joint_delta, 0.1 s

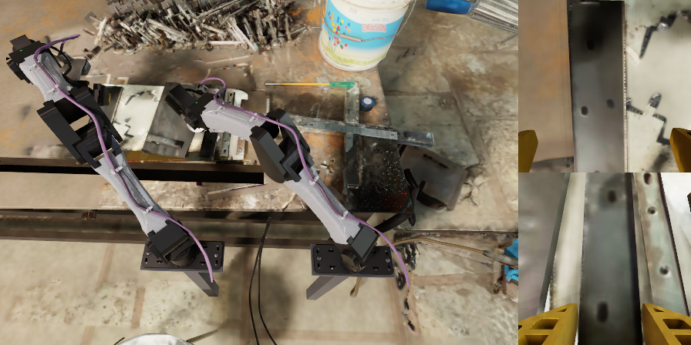R joints 52 148 126 -45 34 49, 426 179 7, 64 -8 -77, -8 -100 3, 41. L joints 43 134 127 -66 17 40, 415 537 95, 40 -2 -92, 0 -100 3, 92. Camera -197 25 803, 48 0 -88, 3 -100 1

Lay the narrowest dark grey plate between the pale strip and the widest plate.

R495500479527475493459 L500500500500500500501
